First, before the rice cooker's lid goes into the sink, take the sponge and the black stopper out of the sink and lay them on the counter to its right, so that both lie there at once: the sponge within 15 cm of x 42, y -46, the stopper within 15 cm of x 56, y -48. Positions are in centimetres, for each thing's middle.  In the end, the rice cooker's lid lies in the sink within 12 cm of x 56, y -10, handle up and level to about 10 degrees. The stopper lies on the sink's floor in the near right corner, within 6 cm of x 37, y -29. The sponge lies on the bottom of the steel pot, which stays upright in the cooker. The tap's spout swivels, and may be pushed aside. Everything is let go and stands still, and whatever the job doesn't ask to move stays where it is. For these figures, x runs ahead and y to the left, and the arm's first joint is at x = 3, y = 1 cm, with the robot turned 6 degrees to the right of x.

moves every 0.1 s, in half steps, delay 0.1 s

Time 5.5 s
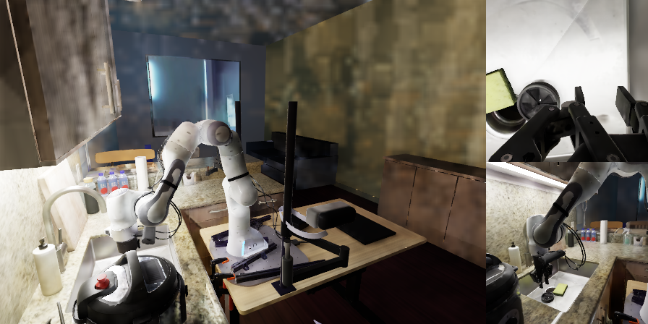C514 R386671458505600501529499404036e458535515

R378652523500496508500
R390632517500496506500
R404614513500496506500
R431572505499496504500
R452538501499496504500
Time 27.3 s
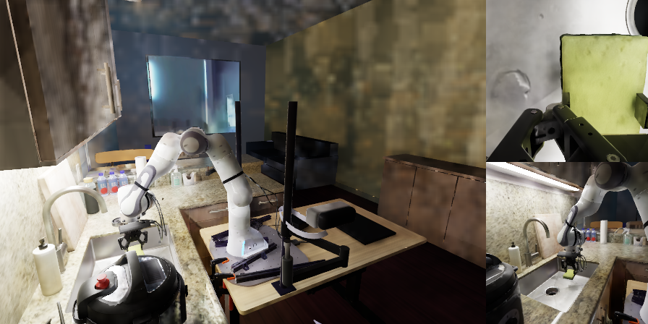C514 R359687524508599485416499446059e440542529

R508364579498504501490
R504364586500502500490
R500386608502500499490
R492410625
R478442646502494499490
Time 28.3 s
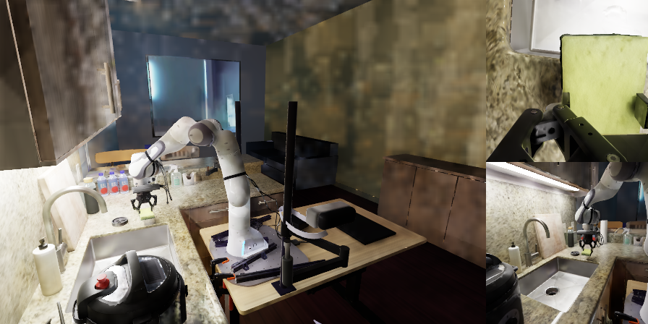C514 R357658572507599488415499448059e451535541

R460540576499484498490
R465554552499486498490
R473558529498490499490
R475558515496492501490
R473548508497492503490
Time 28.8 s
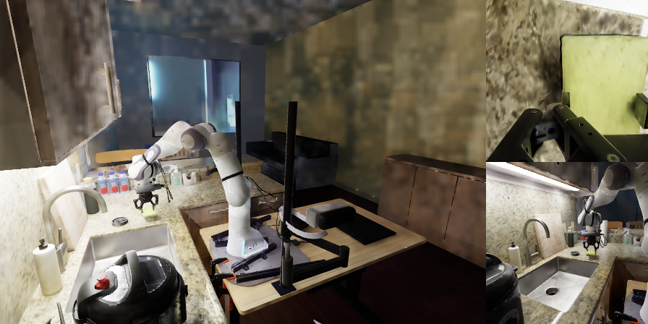C514 R354664585510599490417502444059e442541545

R472540504495494506490
R473526501495494506490
R473514500493496506490
R472508498494496508490
R472506498494496508490
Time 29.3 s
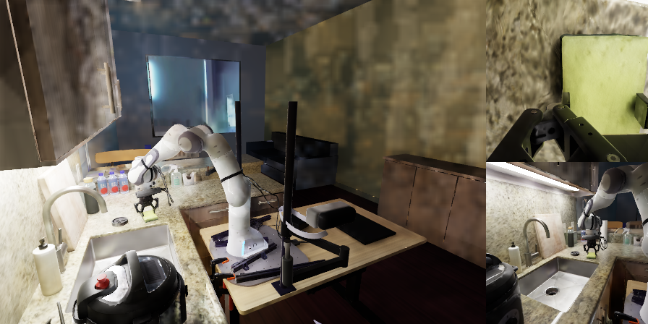C514 R354670586511599491418504443059e439544545

R474506497494496508490
R476506496493496506490
R479506498493496506490
R485506500495498504490
R492504500
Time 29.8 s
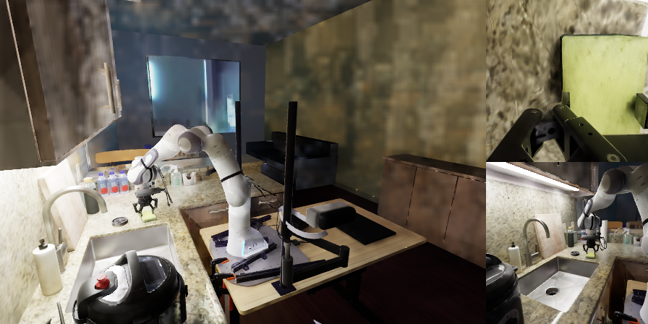C514 R352670586509599489419501442059e439544546

R496502499
hold
hold
hold
hold
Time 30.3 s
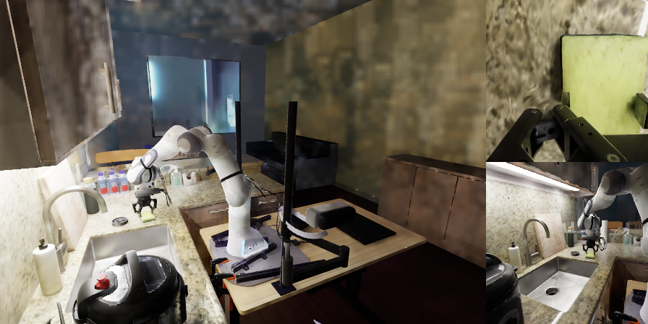C514 R350670586508599488419499441059e438545547

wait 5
R504500499502500499527
R504500499502500499527
R504500499502500499527
R504500499502500499520
R504500499502500499511
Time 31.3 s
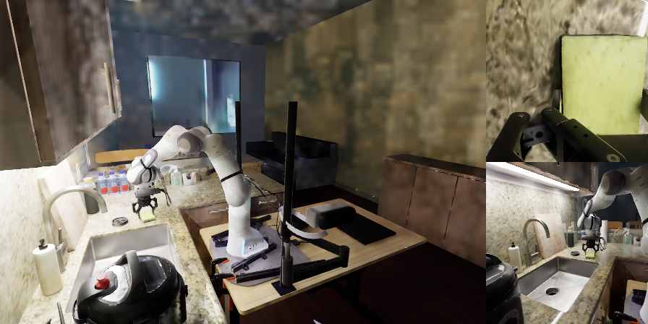C514 R350670586508599488419499441079e438545547

hold
hold
hold
hold
R501496504
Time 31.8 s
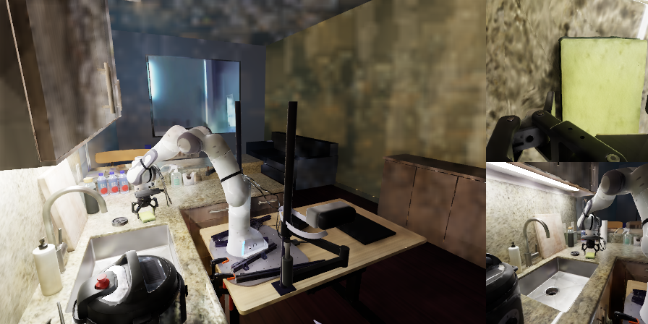C514 R350671585508599488419499441086e438545547

R501496504
R501496504
R501496504
R503496503
R502498501
hold
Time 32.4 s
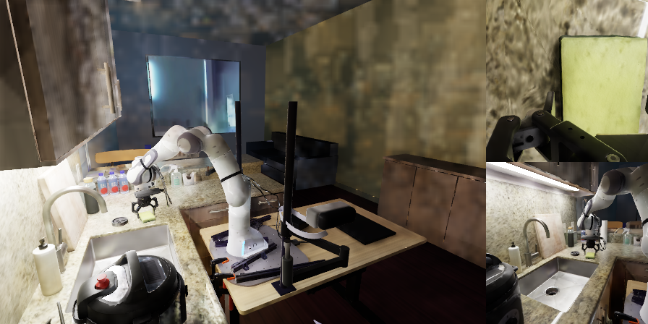C514 R350671586508599488419500441086e438545546

hold
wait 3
R499476502
R495454506
R497434503
R499422498
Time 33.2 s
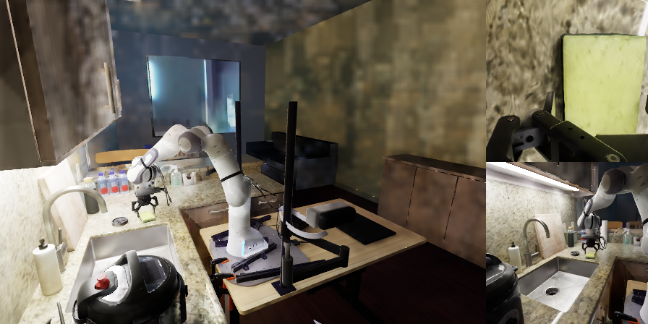C514 R350668586507599489419500441086e439544546

R510424470
R518432447497502497500
R535440406499504498474
R553444374499504498474
R567442350499504498477
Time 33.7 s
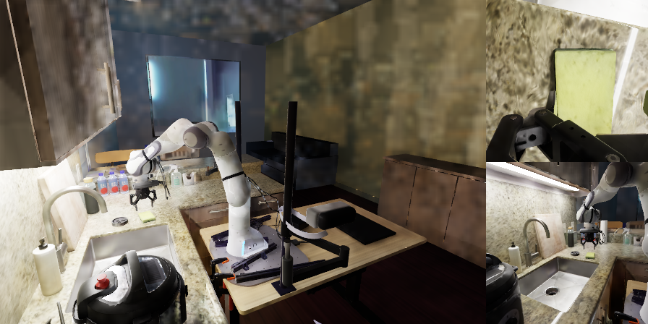C514 R351655579507599490418500442078e447538543

R574438339500504500487
R578434336501506502500
R578434336501506504500
R577434340501506504500
R575436343501506504500
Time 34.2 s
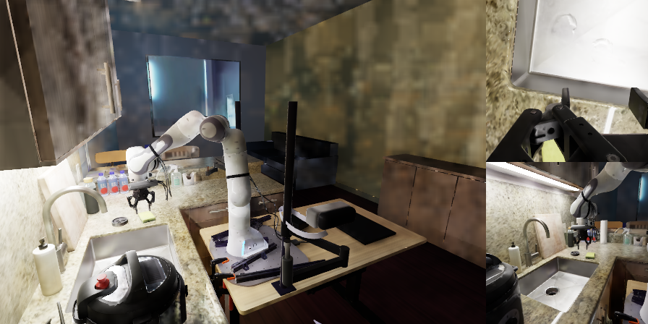C514 R363645549507599491417501445060e465529537

R574436345503506503500
R574436345503506503500
R575436347502506501500
R575436347502506501500
R573436350502506501500
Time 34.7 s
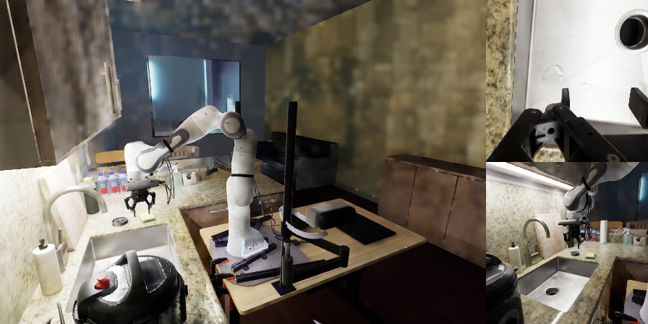C514 R375634518504600492415499448060e484525535

R571436350502506501500
R569436349502506499500
R566438346502508499500
R565438344501508498500
R562436339501508496500
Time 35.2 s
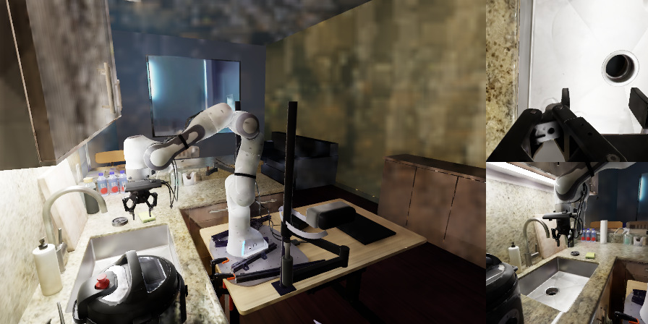C514 R388623489500600495413498450060e495525534

R561432335499506496500
R557432331498506494500
R561432328496508495500
R560432326498508492500
R561436322498506492500
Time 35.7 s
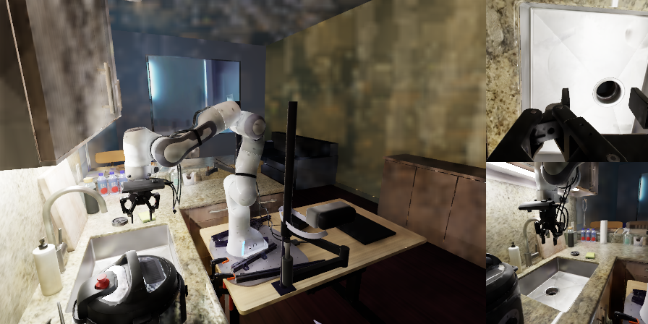C514 R400612461496600497411495454060e498525532

R560440318497506490500
R556446317499506490500
R553448316501506489500
R547452316503504489500
R542454313503504489500
